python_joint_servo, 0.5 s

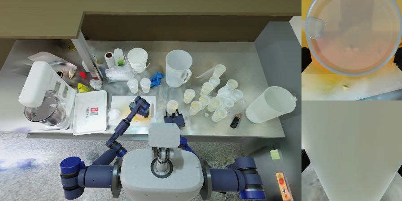R joints -74 82 47 -101 -79 34 81, 504 -110 46, 98 18 -8, 18 -98 0, 82. L joints 27 110 -56 -71 -9 115 -19, 465 143 30, -1 0 -100, -38 -93 0, 82. Camera -3 37 1286, 43 2 -90, 2 -100 -1
right.servo_j([-1.295, 1.435, 0.819, -1.768, -1.379, 0.596, 1.414])
right.gripper.move(0.082)
left.servo_j([0.475, 1.913, -0.982, -1.245, -0.163, 2.001, -0.336])
left.gripper.move(0.082)

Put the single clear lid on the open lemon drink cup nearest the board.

right.servo_j([-1.295, 1.435, 0.820, -1.768, -1.378, 0.595, 1.413])
right.gripper.move(0.074)
left.servo_j([0.474, 1.912, -0.980, -1.245, -0.163, 2.000, -0.336])
left.gripper.move(0.074)
